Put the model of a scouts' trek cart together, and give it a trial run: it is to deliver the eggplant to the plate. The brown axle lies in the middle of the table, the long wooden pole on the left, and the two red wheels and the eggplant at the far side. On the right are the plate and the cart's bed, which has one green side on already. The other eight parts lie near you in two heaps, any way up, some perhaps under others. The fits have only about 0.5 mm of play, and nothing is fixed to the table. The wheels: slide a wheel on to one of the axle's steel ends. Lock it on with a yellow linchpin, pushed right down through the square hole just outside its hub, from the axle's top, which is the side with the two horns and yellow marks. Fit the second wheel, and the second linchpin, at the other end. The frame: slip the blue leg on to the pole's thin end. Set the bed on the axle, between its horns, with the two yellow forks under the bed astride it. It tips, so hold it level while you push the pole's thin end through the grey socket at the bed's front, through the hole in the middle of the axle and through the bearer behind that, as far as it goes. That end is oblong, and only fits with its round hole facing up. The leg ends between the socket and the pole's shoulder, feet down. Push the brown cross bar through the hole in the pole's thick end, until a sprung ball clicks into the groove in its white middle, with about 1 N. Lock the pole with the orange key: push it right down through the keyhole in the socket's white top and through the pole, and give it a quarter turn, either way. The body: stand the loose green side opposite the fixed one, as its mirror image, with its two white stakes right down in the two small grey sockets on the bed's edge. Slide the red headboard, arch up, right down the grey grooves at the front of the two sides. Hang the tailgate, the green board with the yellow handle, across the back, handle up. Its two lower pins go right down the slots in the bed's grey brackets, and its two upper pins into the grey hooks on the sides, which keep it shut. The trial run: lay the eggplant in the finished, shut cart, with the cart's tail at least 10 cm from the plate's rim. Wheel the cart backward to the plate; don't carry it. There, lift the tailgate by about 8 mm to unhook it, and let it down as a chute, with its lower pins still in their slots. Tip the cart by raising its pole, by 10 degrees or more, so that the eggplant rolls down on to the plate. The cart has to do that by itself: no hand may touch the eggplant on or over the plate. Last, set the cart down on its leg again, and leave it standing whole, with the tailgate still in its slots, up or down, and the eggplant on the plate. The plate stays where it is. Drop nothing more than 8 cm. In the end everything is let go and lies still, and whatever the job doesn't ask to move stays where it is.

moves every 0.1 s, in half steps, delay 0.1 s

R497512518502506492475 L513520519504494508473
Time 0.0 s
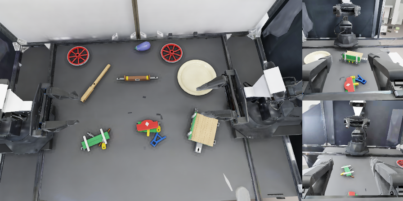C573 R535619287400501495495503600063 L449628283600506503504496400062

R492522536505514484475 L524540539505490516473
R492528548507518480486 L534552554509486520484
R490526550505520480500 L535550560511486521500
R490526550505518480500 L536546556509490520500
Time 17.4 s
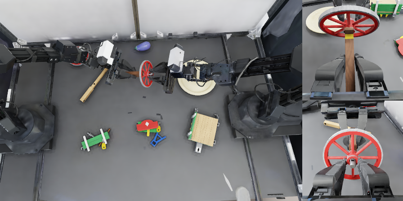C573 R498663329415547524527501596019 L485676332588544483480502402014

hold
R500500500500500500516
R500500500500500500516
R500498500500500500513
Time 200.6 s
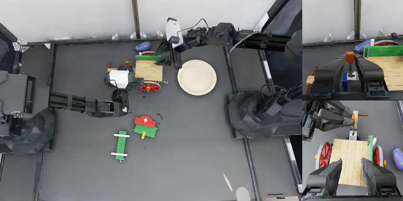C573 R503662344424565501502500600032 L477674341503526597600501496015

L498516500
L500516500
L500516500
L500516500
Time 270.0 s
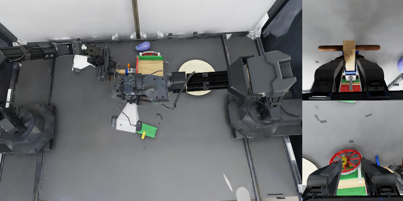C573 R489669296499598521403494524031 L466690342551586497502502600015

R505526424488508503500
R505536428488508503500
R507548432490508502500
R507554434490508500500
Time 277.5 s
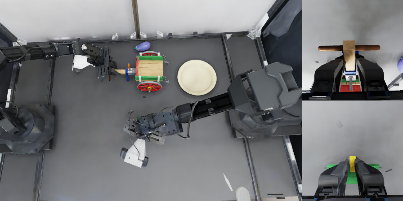C573 R493688272484598510411481541009 L466690342551586497502502600015

R518442553504514544491
R518446555502514544491
R519452561498516544491
R519456561498516544491
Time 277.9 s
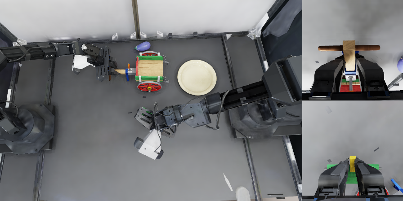C573 R496680278462592513420461546009 L466690342551586497502502600015

R519460561496514544491
R519460559494514544491
R521466559490514542491
R523470561488514540491
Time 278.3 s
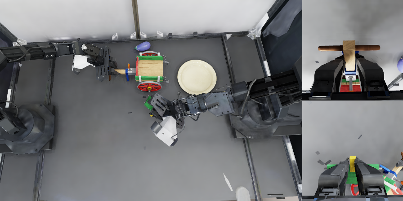C573 R500672287441579514437443553009 L466690342551586497502502600015

R525472561486514539491
R525474561486514539491
R525474561482514539491
R527478563480514537491
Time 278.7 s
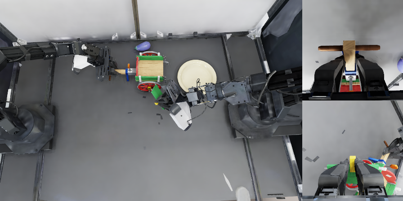C573 R505665297424563513456435562009 L466690342551586497502502600015

R529480563478512535491
R529480563478510535491
R531490563475510531491
R529496563471512529491
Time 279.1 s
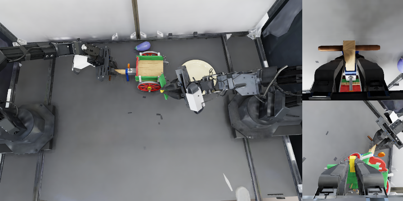C573 R511659309411544511478437575009 L466690342551586497502502600015

R531500563469510527491
R531500561467510525491
R531500561463508522491
R531504559461506522491
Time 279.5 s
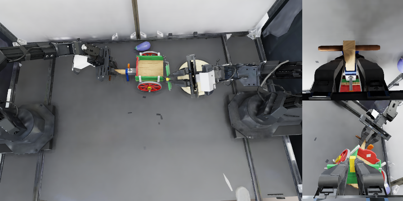C573 R516657319406532510491448585009 L466690342551586497502502600015

R525504559461504522491
R523504559461502522491
R522508555459500520491
R522508557459498520491
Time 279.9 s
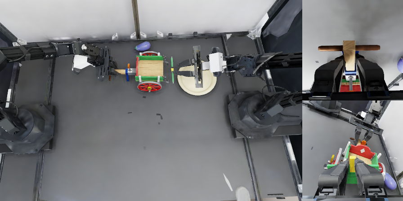C573 R522656330402519504499472596009 L466690342551586497502502600015

R522512551459496518491
R522514551461496518491
R514512535473498513491
R501518526482498509491
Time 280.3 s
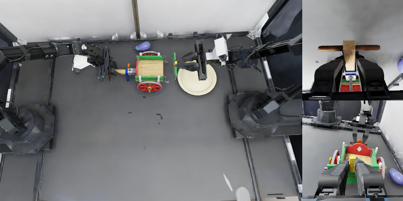C573 R526658337401511500499492600009 L466690342551586497502502600015

R491522522484498507491
R489526520484498507491
R491520518488498505491
R489516512492500504491
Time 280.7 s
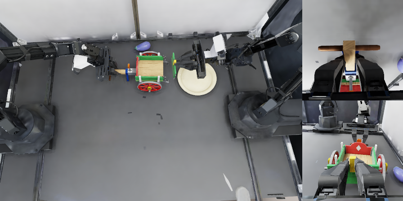C573 R525661340400506497497500600009 L466690342551586497502502600015

R488512509
R486510505
R482510499496500500491
R482510499
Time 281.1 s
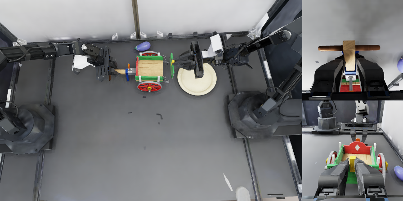C573 R523662341400505497497503600009 L466690342551586497502502600015

R488510501
R494508504
R498506504
R498508504
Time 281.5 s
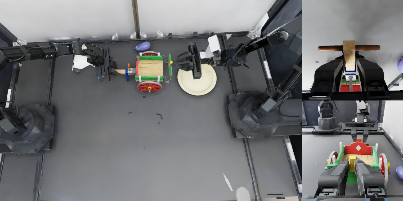C573 R522663341400505497497504600009 L466690342551586497502502600015

R498506506
R498506504
R498504502
hold
hold
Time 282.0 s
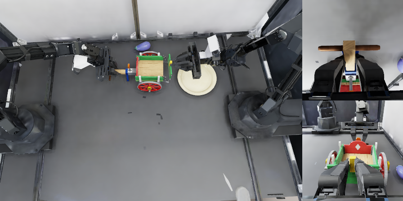C573 R521664341400506497497505600009 L466690342551586497502502600015

hold
hold
R494498500500498500491
R490498502502496500491
R486500499
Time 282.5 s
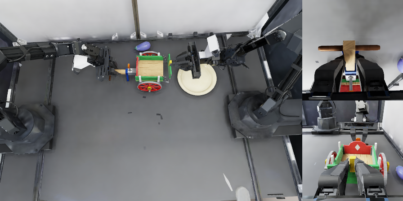C573 R521664342400505497497504600009 L466690342551586497502502600015

R486500499
R488502499
R492502504496500498491
R496504506494502498491
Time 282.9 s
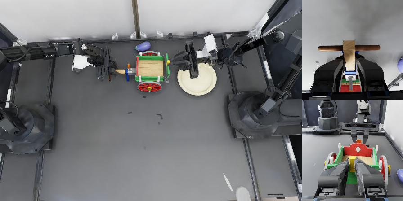C573 R519663342400505495495503600009 L466690342551586497502502600015

R500504506494502498491
R500502498494506498491
R502500494496510498491
R500500494496512498491
